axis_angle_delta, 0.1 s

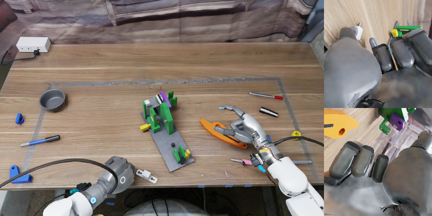R 487 -178 138, 27 94 -20, -93 31 20, 85, tips -55 -113 235, -55 -217 235, -14 -141 137, 7 -140 130, 21 -146 122. L 369 171 35, 71 33 -63, 55 -81 20, 34, tips -61 149 220, -61 191 220, -25 149 131, -6 151 126, 10 156 118. Camera 37 28 877, 57 -1 -82, -3 -100 0

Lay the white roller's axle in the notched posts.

right position: 0.0 0.0 0.0; gripper: 8.7; thumb: 0.0 0.0 0.0; index: 0.0 0.0 0.0
left position: 0.3 0.0 -0.7; rotation: -0.36 0.37 0.86 1.1; gripper: 3.6; thumb: 0.0 0.1 0.0; index: 0.0 -0.1 0.0
